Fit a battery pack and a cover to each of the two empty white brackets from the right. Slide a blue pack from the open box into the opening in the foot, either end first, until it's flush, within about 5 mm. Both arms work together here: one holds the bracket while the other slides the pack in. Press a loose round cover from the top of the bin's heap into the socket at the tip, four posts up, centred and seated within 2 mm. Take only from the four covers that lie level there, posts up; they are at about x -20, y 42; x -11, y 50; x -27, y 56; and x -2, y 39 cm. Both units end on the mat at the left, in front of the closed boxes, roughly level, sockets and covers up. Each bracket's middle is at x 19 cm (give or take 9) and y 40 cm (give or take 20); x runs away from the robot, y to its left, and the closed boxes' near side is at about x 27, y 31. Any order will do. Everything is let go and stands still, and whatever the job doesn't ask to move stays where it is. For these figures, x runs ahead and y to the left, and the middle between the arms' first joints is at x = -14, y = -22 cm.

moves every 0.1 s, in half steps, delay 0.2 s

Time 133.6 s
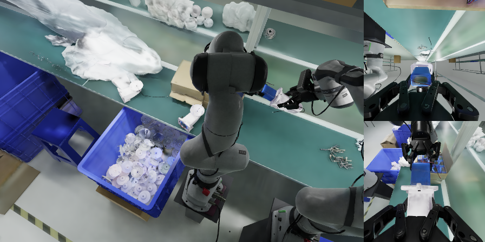C559 R624725418445579527544500590064e633614300 L606716427588525459542499591058e535619366

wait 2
L504500498
L508498494500498500490
L514500492
L517502490
L519502489
L517502490
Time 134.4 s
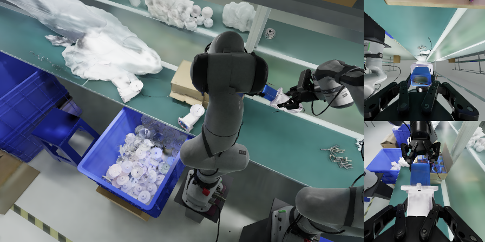C559 R624725418445579527544500590064e633614300 L607716426588525460541499591058e535619365

L517502490
L517502490
L517502490
L514502492
L514502492
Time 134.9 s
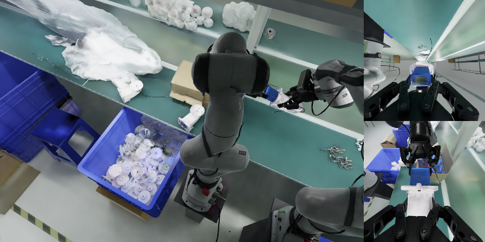C559 R624725418445579527544500590064e633614300 L611717424588525460541499591058e536619365

L516502491
L517502490
L519502489
L519502489
L517502490
